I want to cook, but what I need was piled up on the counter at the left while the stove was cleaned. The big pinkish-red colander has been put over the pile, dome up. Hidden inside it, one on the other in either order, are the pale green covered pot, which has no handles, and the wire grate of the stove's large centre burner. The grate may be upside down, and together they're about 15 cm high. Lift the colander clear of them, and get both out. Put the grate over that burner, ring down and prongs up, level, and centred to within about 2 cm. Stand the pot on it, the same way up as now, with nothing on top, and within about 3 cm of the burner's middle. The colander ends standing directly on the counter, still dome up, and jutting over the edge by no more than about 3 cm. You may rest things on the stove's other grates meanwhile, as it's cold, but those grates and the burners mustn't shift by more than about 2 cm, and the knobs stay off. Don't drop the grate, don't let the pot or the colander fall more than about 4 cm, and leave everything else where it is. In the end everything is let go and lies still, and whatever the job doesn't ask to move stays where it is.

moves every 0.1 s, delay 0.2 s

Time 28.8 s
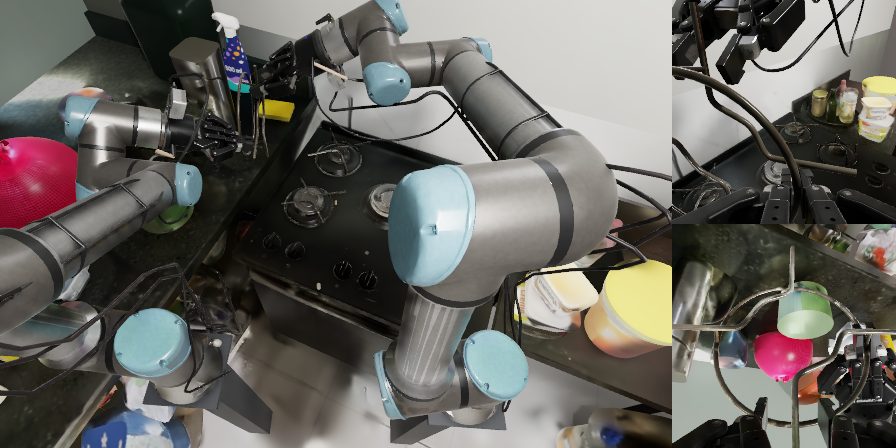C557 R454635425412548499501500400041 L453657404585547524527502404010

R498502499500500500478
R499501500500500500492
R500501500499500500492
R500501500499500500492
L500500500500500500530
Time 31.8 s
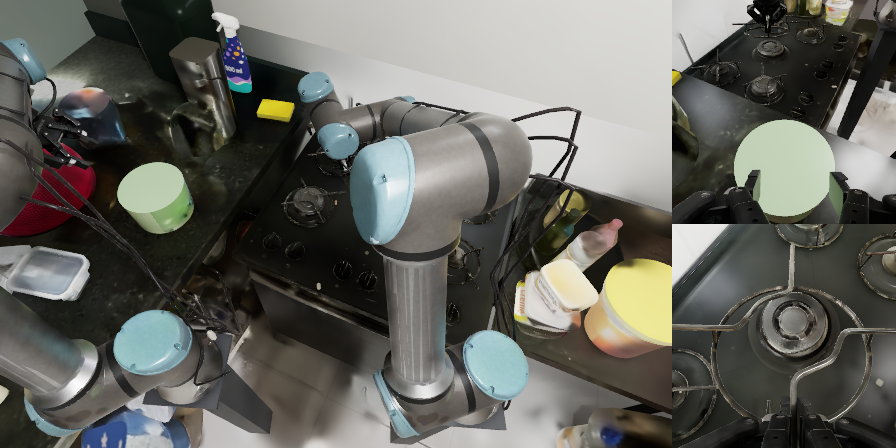C557 R510717433529595507518502402008 L356671407565576503504500400062

R532579502501498484492 L431522508499501500505
R519566501501499490492 L454516505
R511554500500499495492 L472510502
R506542500 L485506501
R503533500 L493504500
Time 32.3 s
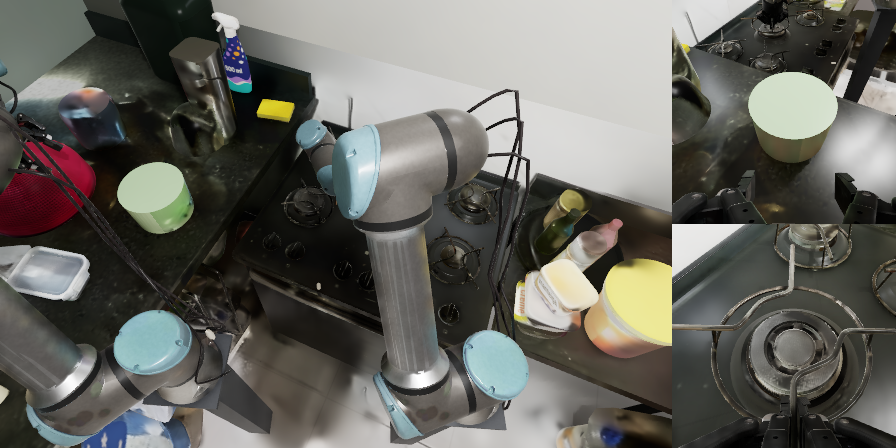C557 R522741434549587511520501402008 L332678409564577502503500400069

R502522500 L497503499
R501514500 L498502499
R501507500
R501503500
hold
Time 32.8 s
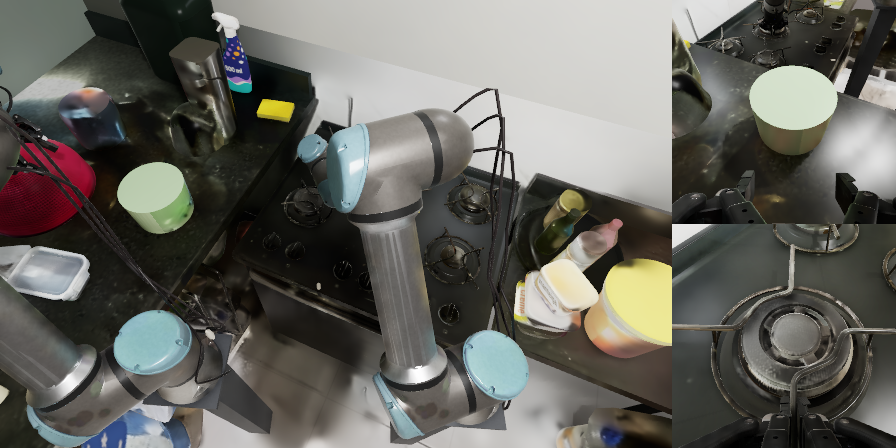C557 R523751434550586511521500402008 L329679409564577502503500400070

hold
hold
hold
R500499500500500500527 L507505500
R500499500500500500527 L514510500
R500499500500500500527 L529523499
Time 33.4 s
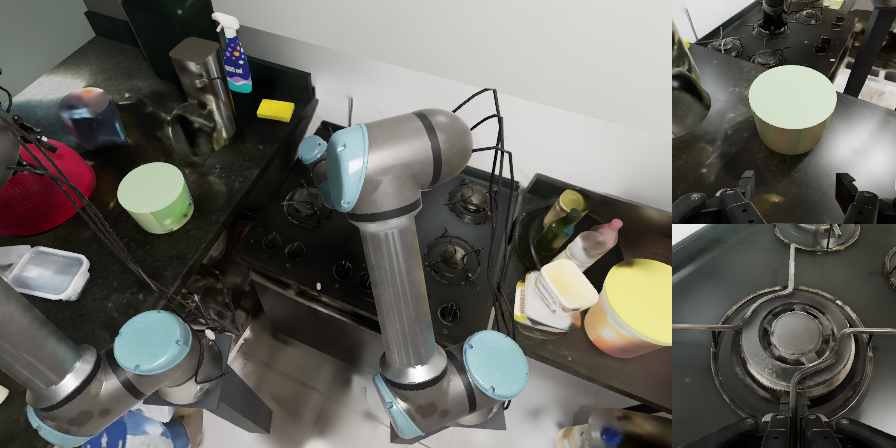C557 R523752434550586511521500402008 L329679409564576501503499400070

R500499500500500500527 L543533499
R500489500500500500523 L554542499
R500479501500500500507 L560547498
R494459500500500502500 L555542499
R489441499500501503500 L548536499
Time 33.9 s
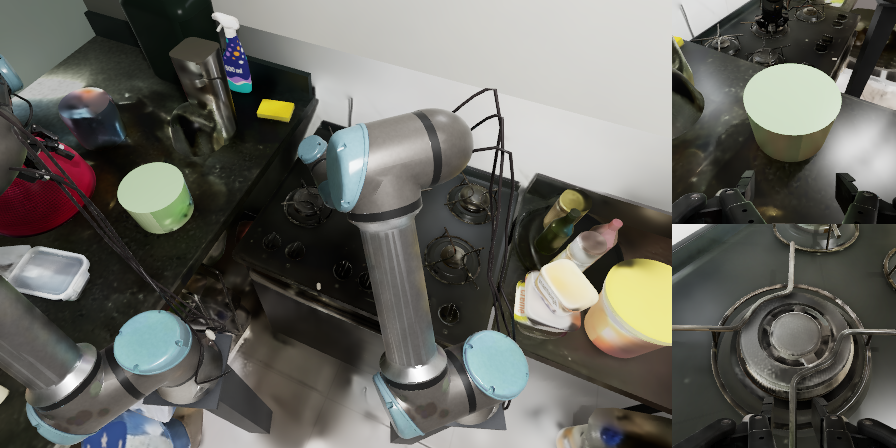C557 R523751434550586511521500402035 L336685409564577501503499400070

R467432495500501509500 L533524499
R447429491499502515500 L522515500
R427433487499503521500 L513508500
R414438485498503525500 L507503501
R406442483498504528500 L504501501
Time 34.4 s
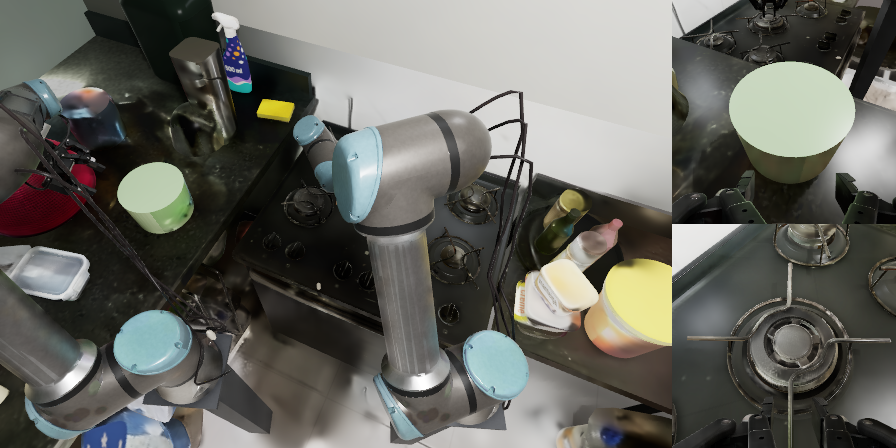C557 R519737433546588510520500402035 L350696409564577501503499400070

R401445482497504529500 L503500501
R399446482497504530500 L502499501
R398446481497504530500
R397447481497503530500
R396447481497503531500
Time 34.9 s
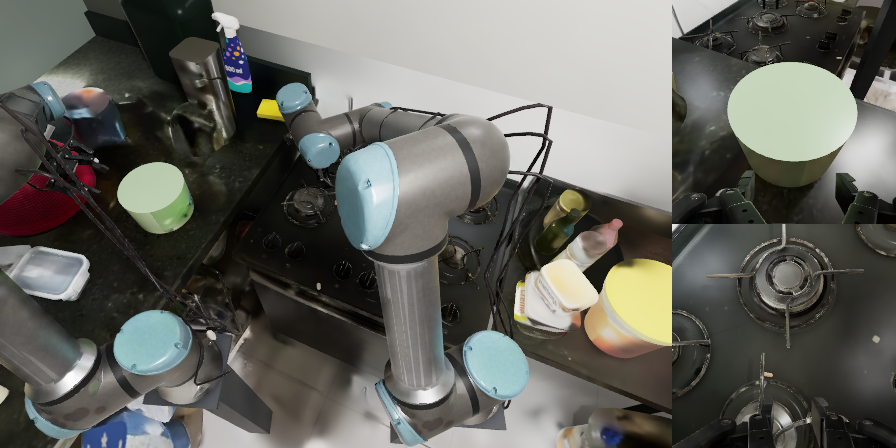C557 R489718428518598505516502401035 L351697409564577501503499400070

R395451481497503531500
R393454481497504532500
R391462480497504532510
R389468480497504533510
R387477480497504533522
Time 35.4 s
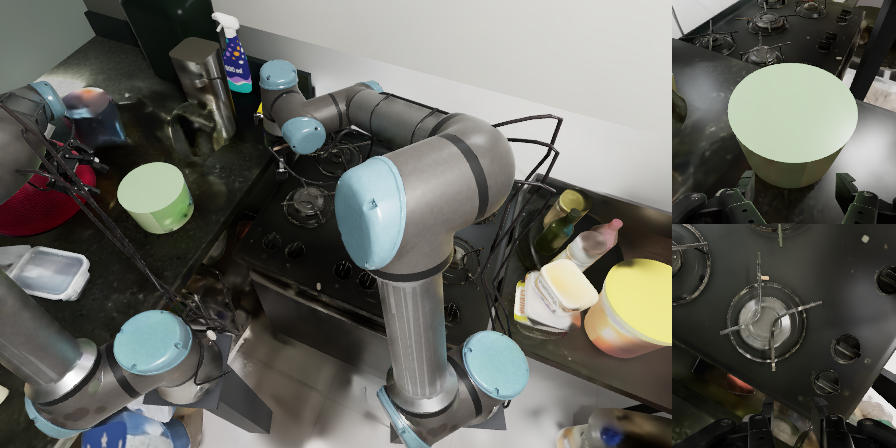C557 R458703421486599501511503401035 L351697409564577501503499400070

R386487479496504533522
R390493480496504532527
R394497481497503531521
R412500483497503526519
R428501486498502521513
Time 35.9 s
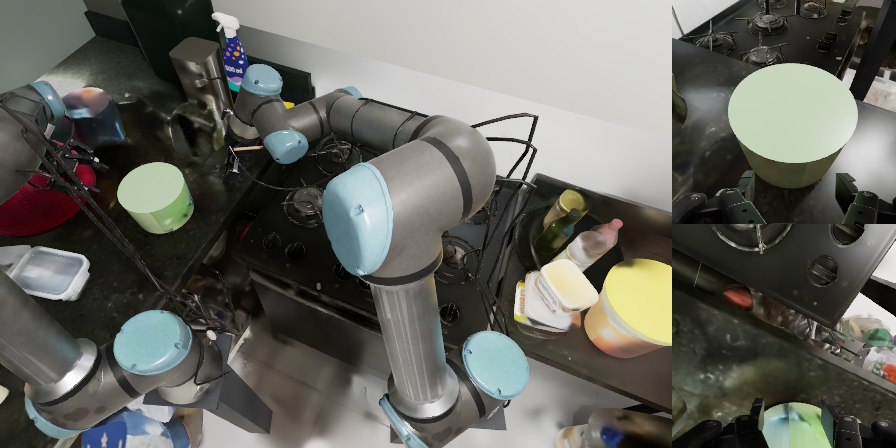C557 R425697415454589499505502400054 L351697409564577501503499400070

R452501490498501514509
R470501494499501509500
R483501496499500505500
R491501498
R495501499
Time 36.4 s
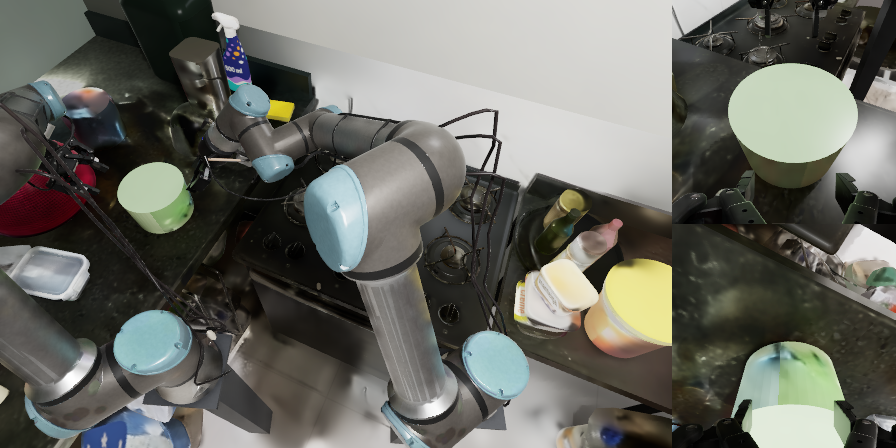C557 R406697411437578498503500400070 L351697409564577501503499400070

R497501500
R498501500
hold
hold
hold
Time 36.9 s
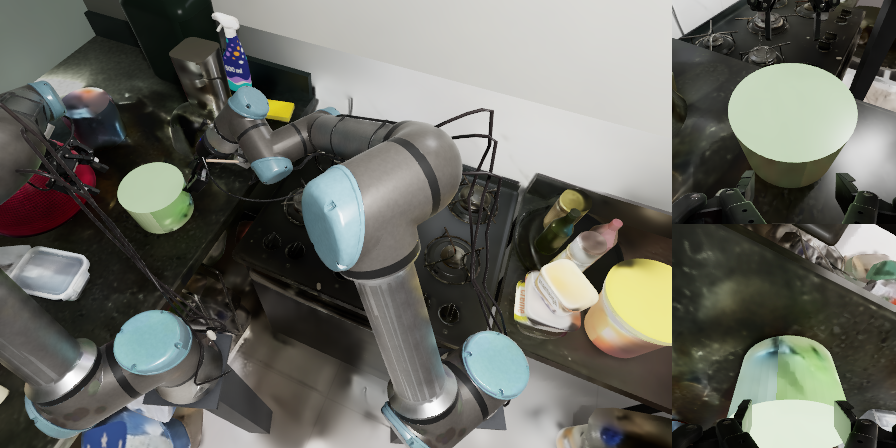C557 R404697410436577498503500400070 L351697409564577501503499400070

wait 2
R500507500 L502507500
R499514500 L503514500
R497529500 L507529500
R495542499 L509541500
R493551499 L513549500
R491555499 L515553501
R488546499 L518544501
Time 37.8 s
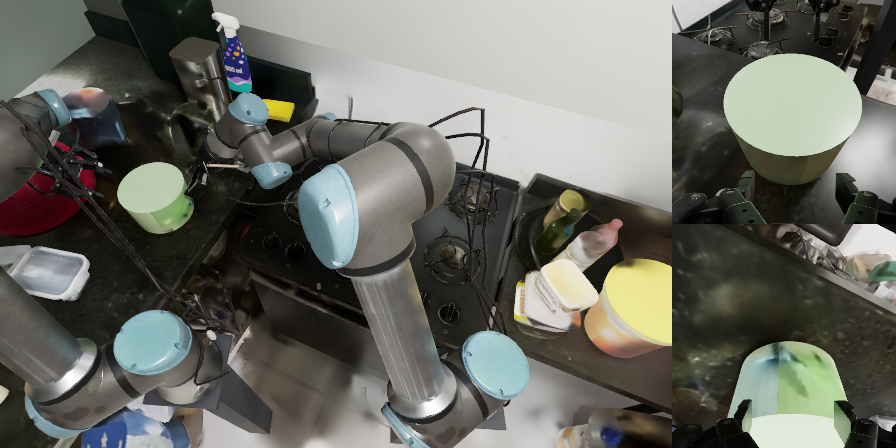C557 R403702411436576498503500400070 L352703409564577502503499400070

R486536499 L519534501
R484524499 L521523501
R482514500 L521514501
R486508500 L517508501
R490505500 L512504501
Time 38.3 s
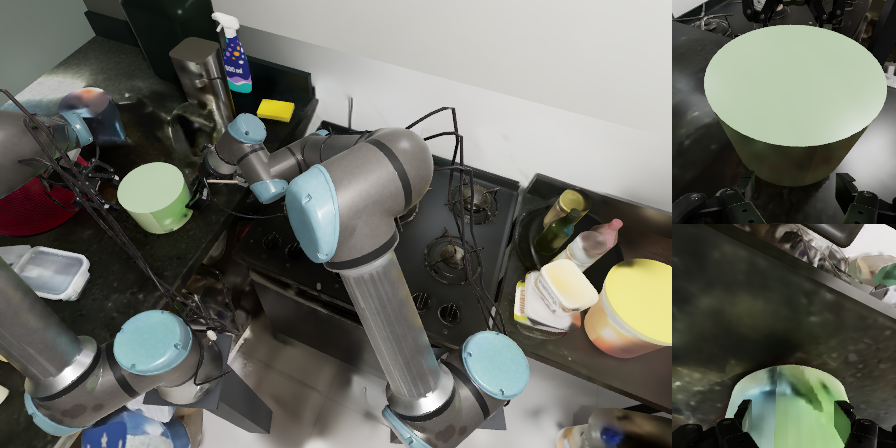C557 R399715410436577498503500400070 L357715409564577502503499400070

R495494500 L507493501
R497485500 L505483501
R499476500 L503475500
R498468500 L503469500
R498471500 L502474500
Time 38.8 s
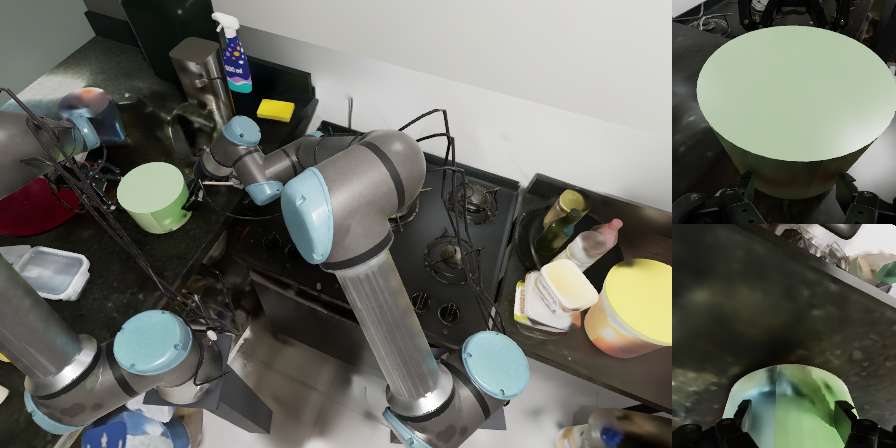C557 R397716410436577497503499400071 L360716409564577502503500400070

R498477500 L502482500
R498485500 L502489500
R498489500 L502494500
R498492500 L502496501
R498493500 L502497501
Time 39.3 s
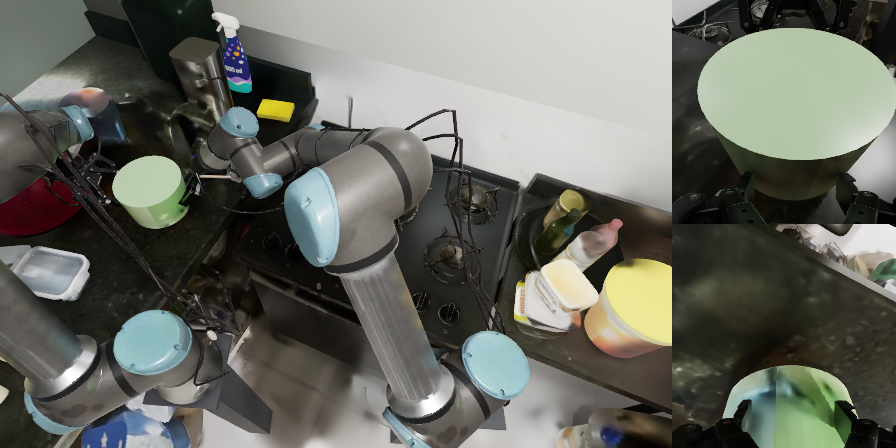C557 R397710410436577497503499400071 L360709409564577502503500400070

R498494500 L502498501
R498494500 L502498500
R498494500 L502498500
R508494502 L512498502
R517494503 L521498503
R539494506 L543498506
R557494509 L561498509
R574494511 L578498512
R585494513 L589498513
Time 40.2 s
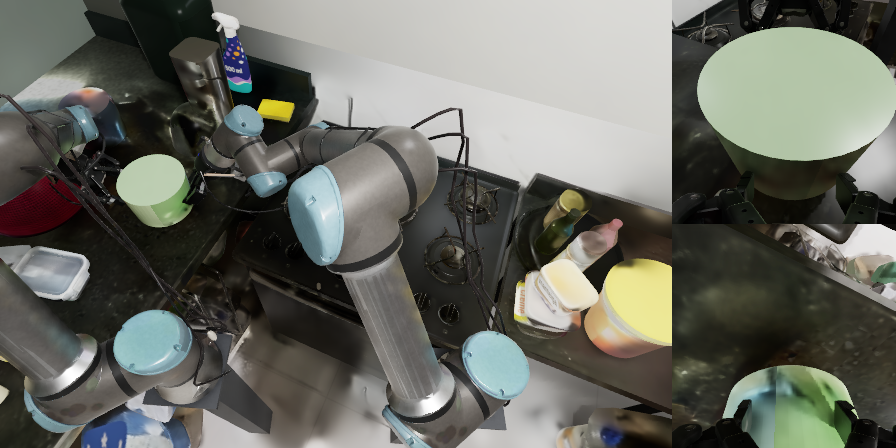C557 R401710411436577497503499400071 L364709410564577502503500400071

R592495513 L596498514
R595495513 L600498514
R597495513 L601497514
R598495513 L602497514
R598495513 L603497514
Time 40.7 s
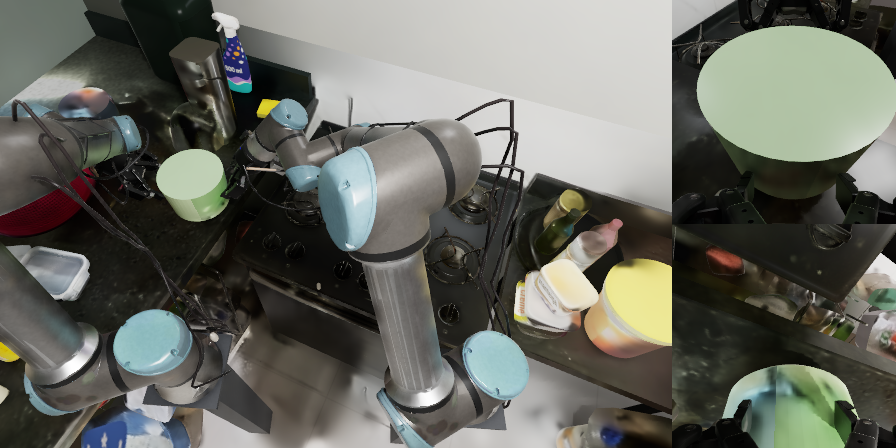C557 R424709415436577498503499400071 L386709414564577502503499400071

R598496514 L603497514
R598497514 L603498514
R598498514 L603499514
R597501513 L604502514
R597503513 L604504514
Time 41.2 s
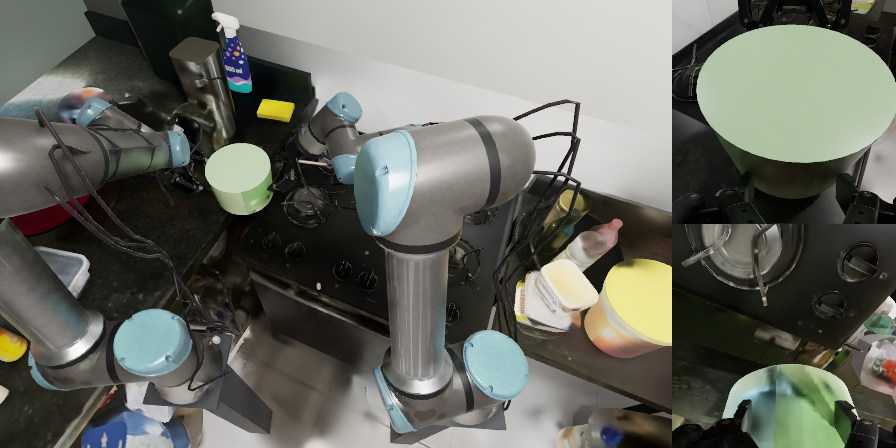C557 R457709421436577498503499400071 L419709420564577502503499400071

R597507513 L604508513
R596509513 L603511513
R596511513 L603513513
R596513513 L603515513
R596514513 L603516514
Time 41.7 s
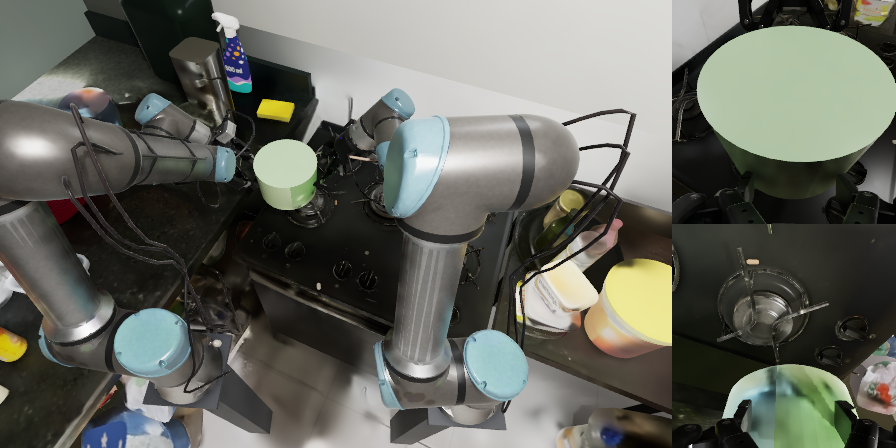C557 R484710426436577498503499400071 L446710424564577502503500400071

R596515513 L603516514
R596515513 L603516514
R596516514 L603516514
R596517514 L603516514
R596517514 L603516514
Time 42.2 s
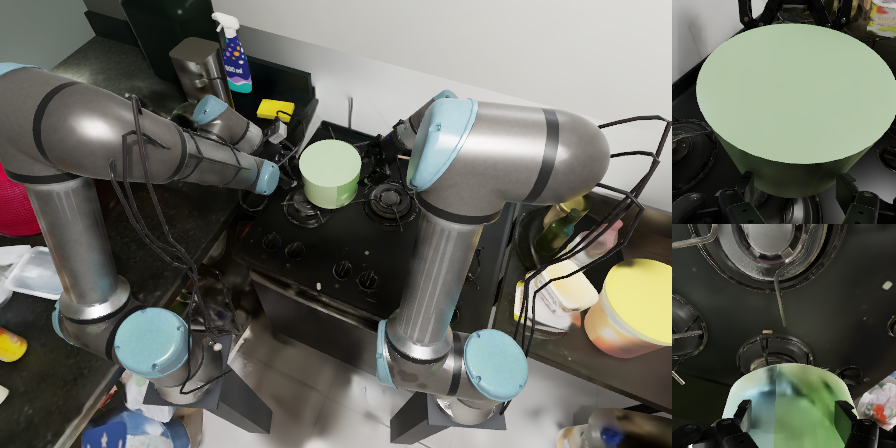C557 R513715430436577498503500400071 L476715429564577502504499400071

R595517514 L602516514
R593517513 L600516514
R578519511 L585518511
R563520508 L570519509
R542523505 L548521505
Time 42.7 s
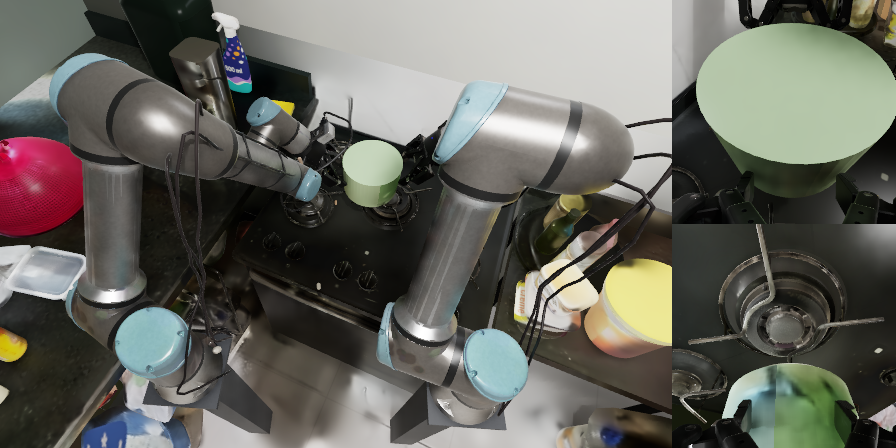C557 R545721436436577498503500400071 L508722435564577502504499400071

R524525503 L531523503
R512526501 L519524502
R505526501 L512524501
R501520500 L508518500
R499514499 L506511500
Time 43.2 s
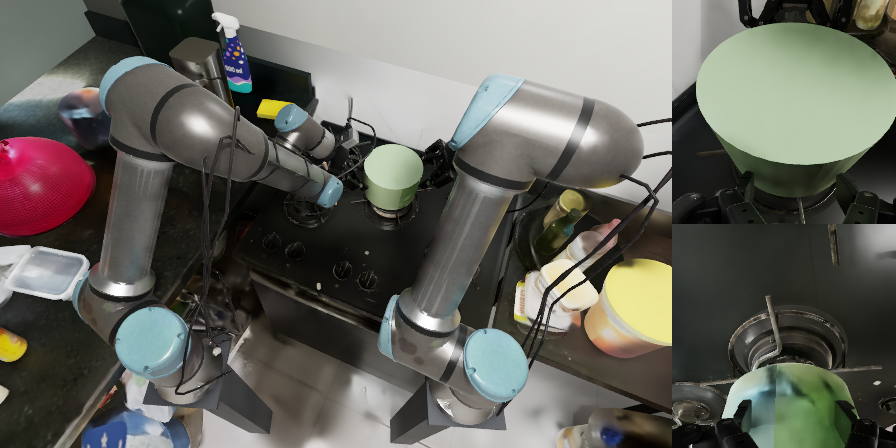C557 R558727438436577498503500400071 L521728437564577501504499400071

R498508499 L505506500
R498504499 L505502500
R498502499 L505499500
R498501499 L505498500
R498500499 L505498500
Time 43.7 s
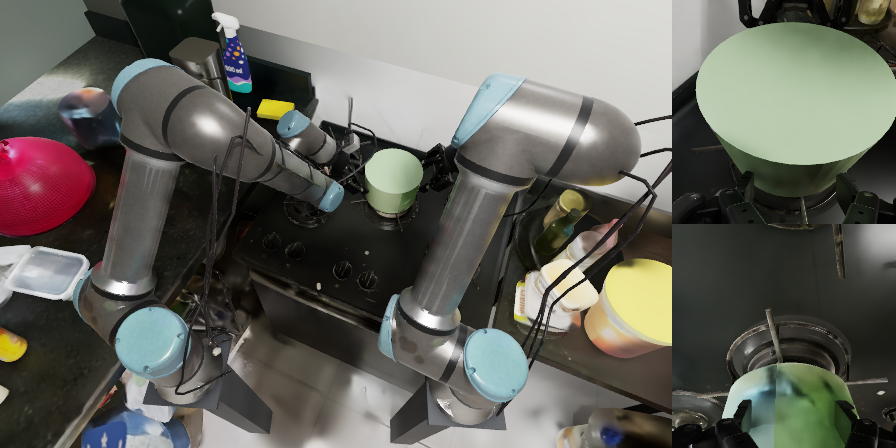C557 R559732438436577498503500400071 L521733437564577502504499400071

R498500499 L505498500
R499502499 L503500499
R500504499 L502502499
R505503499 L497500499
R509501499 L492499499
R516490500 L485488499
R522479500 L479478501
R522456500 L477455502
R521436500 L480436502
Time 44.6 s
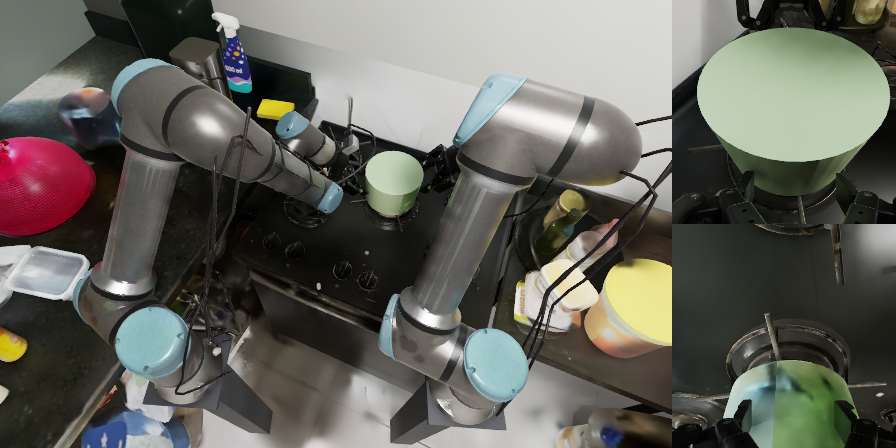C557 R560732438436576498503500400071 L521733436564577501503499400070

R519424500 L481425502
R518418500 L482419501
R516428500 L483430501
R515440500 L484441501
R511459500 L488459502
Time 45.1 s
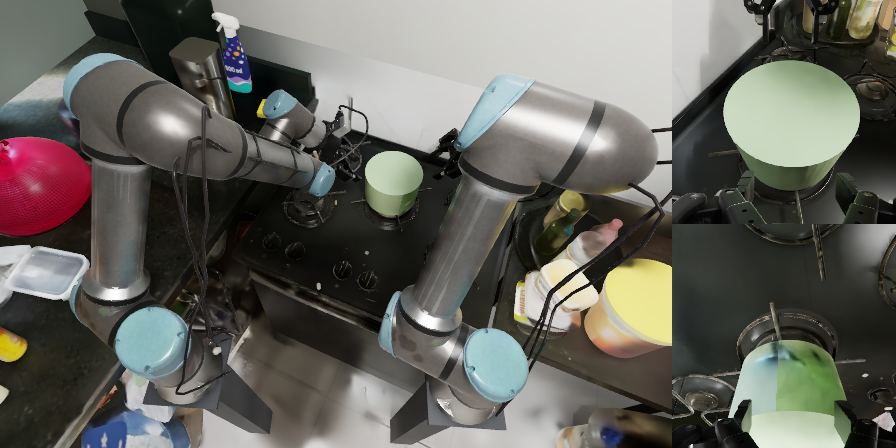C557 R566714439435576497503499400071 L515715436564577501503499400070

R507474499 L492474502
R504485499 L495485502
R503492499 L497492502
R502496500 L498495502
R502497500 L499497502
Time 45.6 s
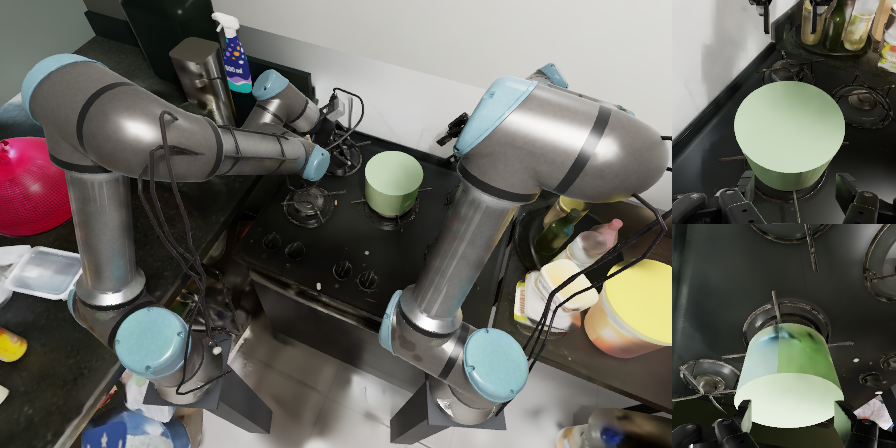C557 R569703439435576497503499400071 L511703436564577501503499400070

R501498500 L500499502
hold
hold
hold
hold
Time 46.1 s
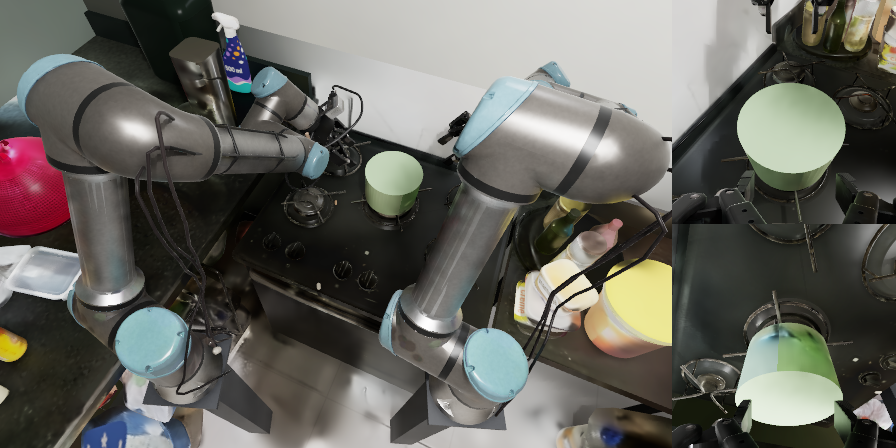C557 R569702439436576498503500400071 L511702437564577501503499400070

hold
hold
hold
hold
hold
hold
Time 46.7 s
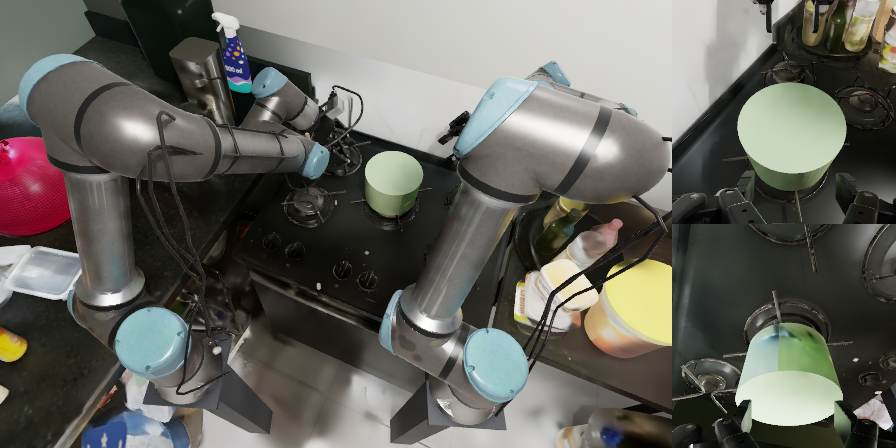C557 R569702439436577498503500400071 L511702437564577501503500400070

hold
hold
hold
hold
hold
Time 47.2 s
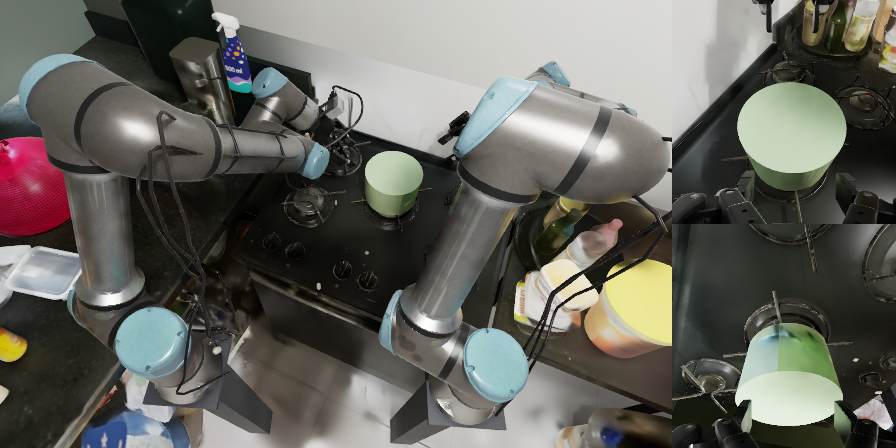C557 R569702439436577498503500400071 L511702437564577501503499400070

hold
hold
hold
hold
hold
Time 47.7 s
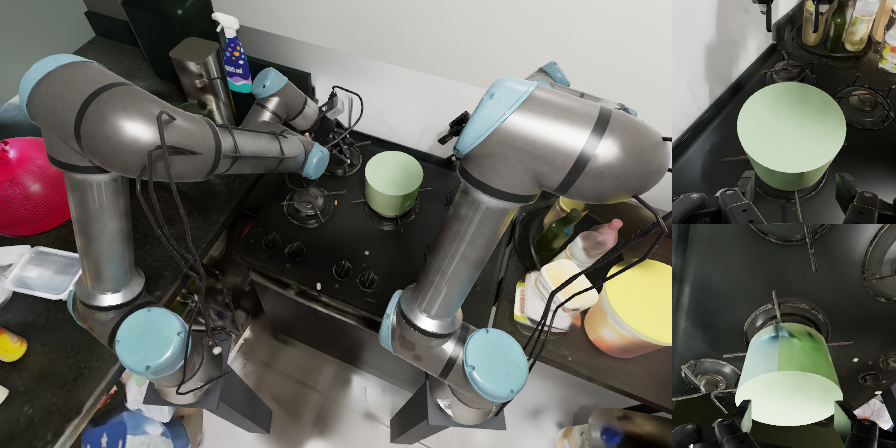C557 R569702439436576498503500400071 L511703437564577501503499400070

done
